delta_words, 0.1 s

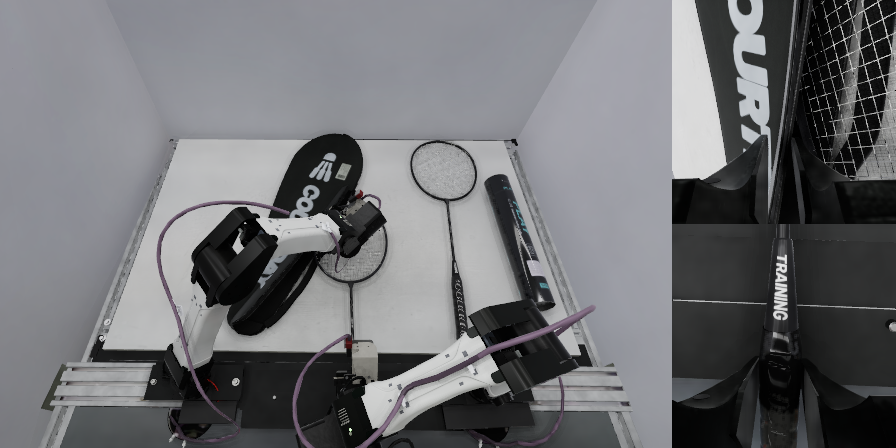R 30 814 112, -3 89 46, 100 1 5, 26. L -64 802 527, -32 60 73, 68 69 -27, 19. Camera 854, -1 82 57, 100 1 0

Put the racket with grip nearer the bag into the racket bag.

R right 5 down 2 near 9 tipnear 3 cw 1 tipright 1 close 26 L right 3 down 4 near 13 tipnear 4 cw 3 tipleft 1 open 6
